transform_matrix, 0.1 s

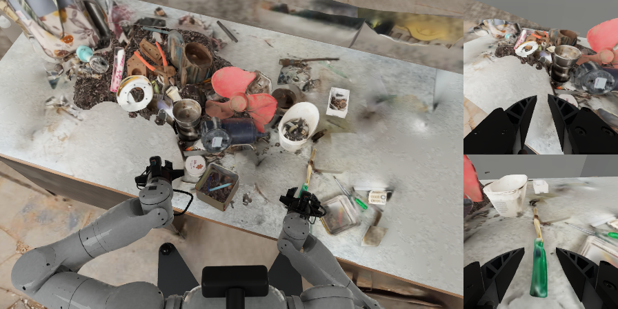R 403 -259 45, 75 -33 -57, -41 -91 0, 57. L 462 235 191, 76 14 -64, 18 -98 0, 29. Camera 4 10 1219, 43 -1 -90, 0 -100 1
right matrix: 0.523 -0.408 0.748 0.403 -0.236 -0.913 -0.333 -0.259 0.819 -0.002 -0.574 0.045; gripper: 0.057
left matrix: 0.629 0.179 0.757 0.462 0.117 -0.984 0.135 0.235 0.769 0.003 -0.640 0.191; gripper: 0.029

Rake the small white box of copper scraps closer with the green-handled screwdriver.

right matrix: 0.531 -0.405 0.745 0.407 -0.235 -0.914 -0.330 -0.260 0.814 0.000 -0.580 0.031; gripper: 0.055
left matrix: 0.629 0.180 0.757 0.462 0.117 -0.984 0.137 0.235 0.769 0.002 -0.639 0.191; gripper: 0.030
